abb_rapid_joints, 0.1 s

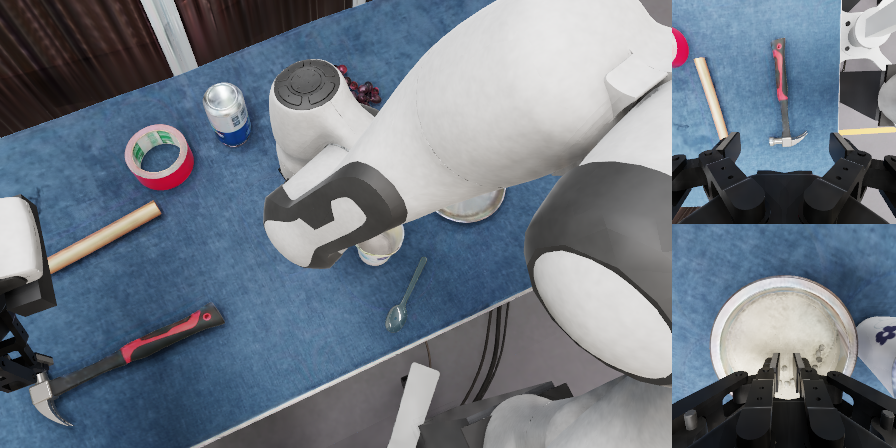R joints 11 13 9 -144 -5 157 40, 434 -94 44, -1 0 -100, -88 -47 1, 14. L joints 0 -41 0 -154 0 114 46, 328 246 294, 0 -1 -100, -100 2 0, 85. Camera 112 5 859, 33 -13 -93, -37 -93 0
T_ROB_R: MoveAbsJ [10.5,13.4,8.7,-144.0,-5.0,156.6,40.3], vmax, fine, tool0;
T_ROB_R: g_MoveTo 14.1;
T_ROB_L: MoveAbsJ [-0.2,-40.6,-0.1,-154.4,-0.4,113.6,45.6], vmax, fine, tool0;
T_ROB_L: g_MoveTo 84.9;

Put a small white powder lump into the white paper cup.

T_ROB_R: MoveAbsJ [11.1,14.6,8.5,-143.8,-5.6,157.8,41.3], vmax, fine, tool0;
T_ROB_R: g_MoveTo 14.0;
